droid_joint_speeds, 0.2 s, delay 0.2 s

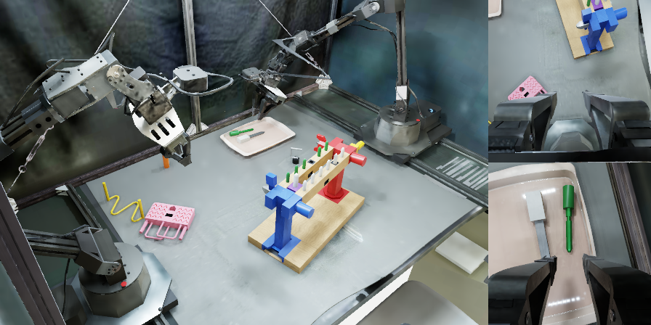R joints -61 13 24 38 38 -75, 338 -182 56, 10 48 -87, 98 -20 0, 24. L joints -6 -50 28 1 85 -1, -11 295 304, -3 -46 -89, -100 9 -1, 29. Camera -573 586 755, 63 -49 -60, -62 -79 0

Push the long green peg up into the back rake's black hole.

[-0.02, 0.00, 0.00, 0.01, 0.00, -0.03, 0.61, 0.00, 0.00, 0.00, 0.00, 0.00, 0.00, 0.54]
